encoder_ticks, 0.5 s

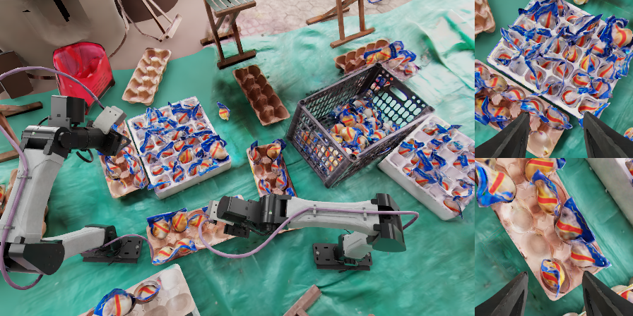R joints 83 95 79 -47 8 -2, 74 -3 175, 20 42 -89, 98 -16 14, 47. L joints -2 69 79 -66 16 23, 284 341 292, 52 -30 -80, -50 -87 0, 46. Camera -132 -14 966, 47 -1 -88, 3 -100 2
2990,3134,2945,1512,2143,2025,47,2021,2830,2947,1292,2233,2305,46

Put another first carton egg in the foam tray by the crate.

3045,3285,3065,1592,2098,1954,47,2021,2830,2947,1292,2233,2305,47
